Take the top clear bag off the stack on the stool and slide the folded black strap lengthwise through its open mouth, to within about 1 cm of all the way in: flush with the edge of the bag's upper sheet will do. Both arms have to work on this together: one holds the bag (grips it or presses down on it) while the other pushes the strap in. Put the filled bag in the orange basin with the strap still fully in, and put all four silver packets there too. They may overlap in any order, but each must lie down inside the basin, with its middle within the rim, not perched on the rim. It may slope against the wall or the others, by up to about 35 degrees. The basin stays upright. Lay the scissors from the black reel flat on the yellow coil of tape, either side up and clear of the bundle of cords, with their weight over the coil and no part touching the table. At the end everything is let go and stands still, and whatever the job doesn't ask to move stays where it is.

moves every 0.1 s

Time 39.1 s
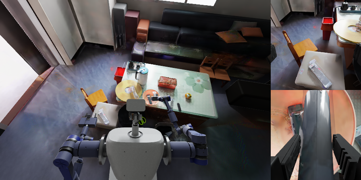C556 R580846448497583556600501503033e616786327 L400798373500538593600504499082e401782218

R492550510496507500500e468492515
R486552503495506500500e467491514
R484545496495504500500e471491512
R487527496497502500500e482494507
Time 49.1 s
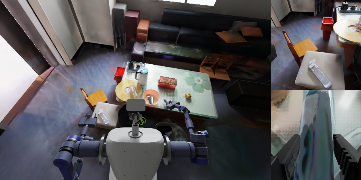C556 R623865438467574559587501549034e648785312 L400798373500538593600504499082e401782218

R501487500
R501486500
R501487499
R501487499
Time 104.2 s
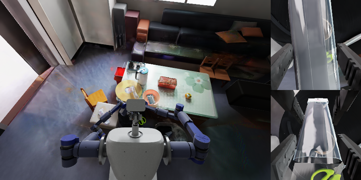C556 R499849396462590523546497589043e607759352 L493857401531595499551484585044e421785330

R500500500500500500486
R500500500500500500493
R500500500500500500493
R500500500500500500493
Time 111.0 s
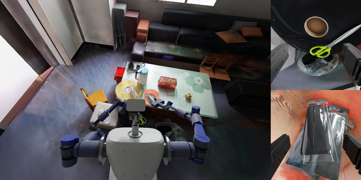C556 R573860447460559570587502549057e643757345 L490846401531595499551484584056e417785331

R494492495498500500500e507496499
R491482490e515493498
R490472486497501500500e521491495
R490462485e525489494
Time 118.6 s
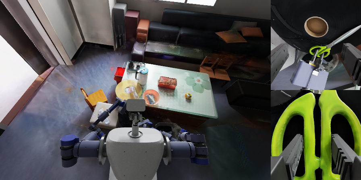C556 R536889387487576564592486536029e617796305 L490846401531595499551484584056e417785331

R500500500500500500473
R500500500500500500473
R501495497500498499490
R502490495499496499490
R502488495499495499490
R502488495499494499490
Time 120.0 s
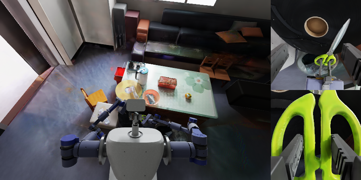C556 R541877389466583545563484576029e639778328 L490846401531595499551484584056e417785331

R508490508497485497490
R507489508497485498490
R507489509497486498490
R507489509497486497490
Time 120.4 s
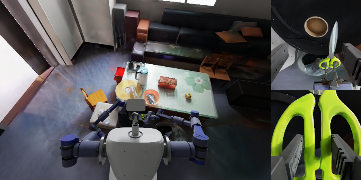C556 R544873392461586533543485589029e642766339 L490846401531595499551484584056e417785331

R507488509498486497490
R506488508497486498490
R506489507497486498490
R506489508497486498490
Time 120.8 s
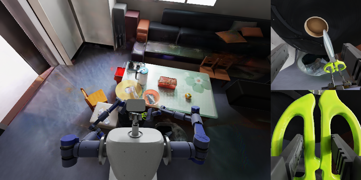C556 R547868395458588520520487597029e643757346 L490846401531595499551484584056e417785331

R506489508497486498490
R506490507497486498490
R506489507497486498490
R506489506496486498490
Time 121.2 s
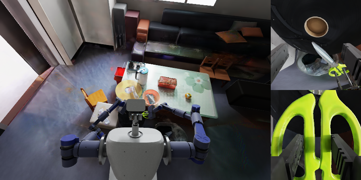C556 R550864398458590507497491600029e641754348 L490846401531595499551484584056e417785331

R506489507497486497490
R505489507497486497490
R505489507497485498490
R506489507497486498490
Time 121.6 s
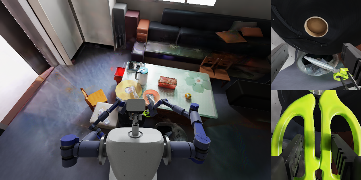C556 R553860400462592494475496597029e636752351 L490846401531595499551484584056e417785331

R506489507497486498490
R505489507497485497490
R502493504498492498490
R499498501
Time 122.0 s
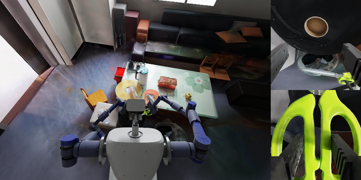C556 R554856403466593485460500592029e630750354 L490846401531595499551484584056e417785331

hold
hold
L501499504502502500500e499500501
L503497512509507501500e496498503
L506494522517513503500e492496505
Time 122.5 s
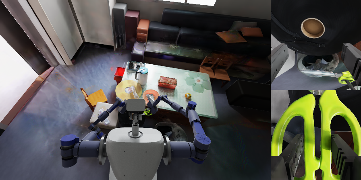C556 R554856403466593485460500592029e630750354 L491845404531595505557477579056e415784332

L510491529523521504500e489494508
L516487531528528505500e486492510
L522485527532533507500e483491511
L528486519533537508500e481490511
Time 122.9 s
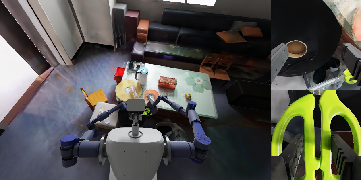C556 R554856403466593485460500592029e630750354 L499840416533589532585458530056e409781336

L534490507533541509500e481489512
L538495493532544510500e481489511
L537502478530544510500e482489510
L534509466526543510500e483490509
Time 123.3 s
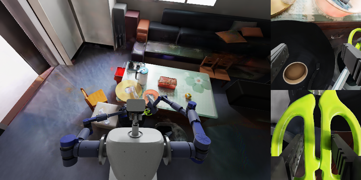C556 R554856403466593485460500592029e630750354 L516839410548576544585474454056e402777340

L527515457522540509500e485491507
L521517453518535506500e486492506
L513519456514530505500e488494504
L507515465510522504500e491496503
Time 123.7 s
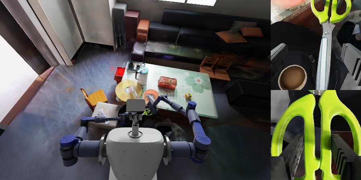C556 R554856403466593485460500592029e630750354 L524846392562570535552497415056e397774342

L503509479505512502500e495497502
L501504492502505501500e498499501
hold
hold
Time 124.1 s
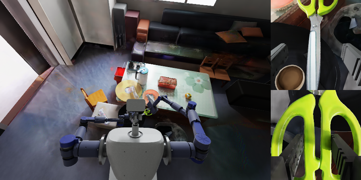C556 R554856403466593485460500592029e630750354 L524847388563570533546500411056e396773343

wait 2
L500504500500501500495
L501508501500501500495
L501510501500501500491
L502509501500502500492
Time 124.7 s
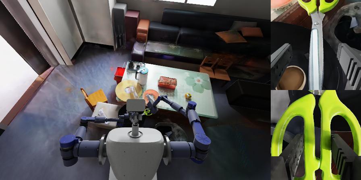C556 R554856403466593485460500592029e630750354 L524850389564570532544501410046e396773343

L501506500
L501505500
L501506501500501500500
L501506501
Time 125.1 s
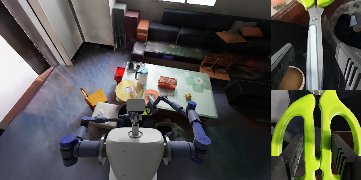C556 R554856403466593485460500592029e630750354 L524853389564570531543500410044e398773343

L501504500
L501503500
L502504500
L502505501
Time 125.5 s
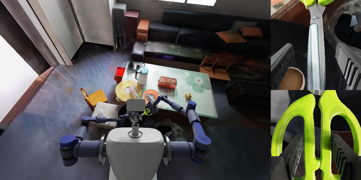C556 R554856403466593485460500592029e630750354 L525854389564570531543501410044e399774343

L502504500499501500500
L502503500
L501503501
L501502500
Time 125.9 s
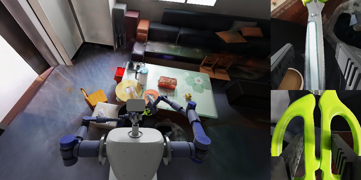C556 R554856403466593485460500592029e630750354 L526856389565570530542500409044e400773343

L501502500
L501503501
L501504500
L502504500
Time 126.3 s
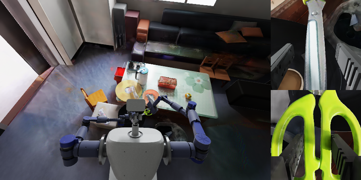C556 R554856403466593485460500592029e630750354 L526857390565570530542500409044e401774343

L502504500
L502504500
L501504500
L501502500
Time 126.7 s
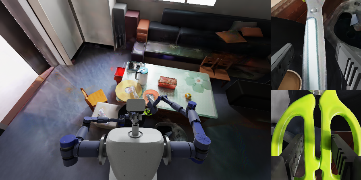C556 R554856403466593485460500592029e630750354 L527858390565570530542499409044e402774343

hold
hold
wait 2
L500500500500500500460
L500500500500500500460
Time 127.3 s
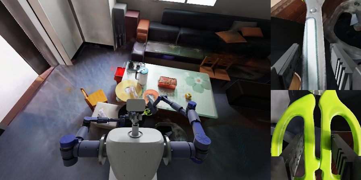C556 R554856402466593485460500592029e630750354 L527858390565570530542500409026e402774343

L500500500500500500469
L500500500500500500478
L500500500500500500478
L500500500500500500478
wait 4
R500500500500500500514
R500500500500500500514
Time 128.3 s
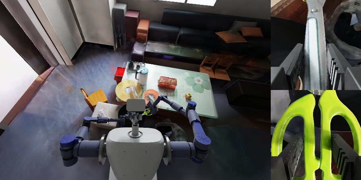C556 R555856402466593485460500592036e631750354 L527858390565570530542500409023e402774343

R500500500500500500512
hold
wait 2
R502494501
R503489502
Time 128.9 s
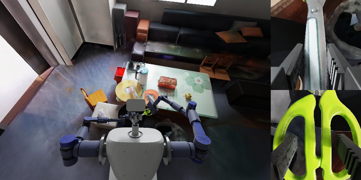C556 R555855402466593485460500592042e631750354 L527858390565570530542500409023e402774343

R505488503
R505488502
R505488502
R505488503
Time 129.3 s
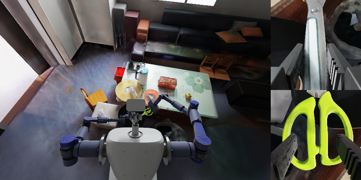C556 R557850403466593485460500592042e634747355 L527858390565570530542500409023e402774343

R505488503
R504487502
R503492501
R501498501
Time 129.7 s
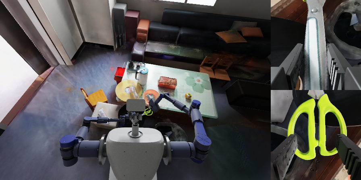C556 R558846404466593485460500592042e636745355 L527858390565570530542500409023e401775342

hold
hold
L487502501500497499490e489507491
L459506503500491499490e466519473
L433510505499486501490e450523459
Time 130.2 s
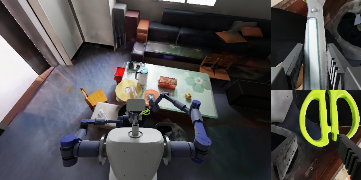C556 R558846404466593485460500592042e637745355 L516859391562570535549500413023e395778337

L439510505499488501490e458517464
L471505502500495500490e481507482
L493501499
hold
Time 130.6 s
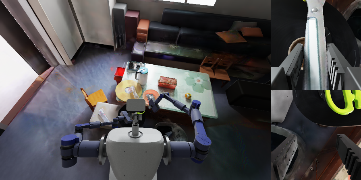C556 R558846404466593485460500592042e637745355 L504862392559570539556500417022e385782329

hold
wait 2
L500500506501499500490e503500501
L498497522502496500490e507501502
L494494543504493500490e512502503
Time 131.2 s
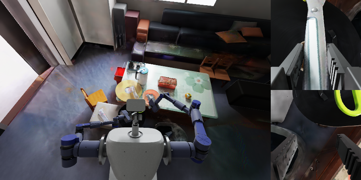C556 R558846404466593485460500592042e637745355 L503861398557569543559501419022e387782329

L490491560505490499490e518503504
L485490570506488499490e522503504
L479491574505486498490e526503504
L473494573504484498490e529502504
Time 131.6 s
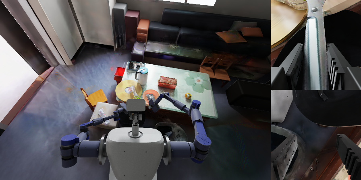C556 R558846404466593485460500592042e637745355 L495858428549565559574506433022e397784330

L467500567503483499490e531502504
L464507556501483499490e532501503
L463514543498484498490e531501502
L465522529496486499490e530500501
